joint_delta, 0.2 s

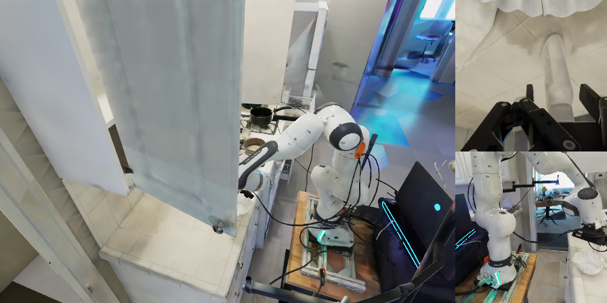R joints 63 3 -41 -142 72 162 -96, 510 196 83, 33 43 -84, -79 61 0, 60. Camera 230 888 1041, 25 -75 -61, -95 -31 0

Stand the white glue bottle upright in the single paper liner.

R499496502498499502500496
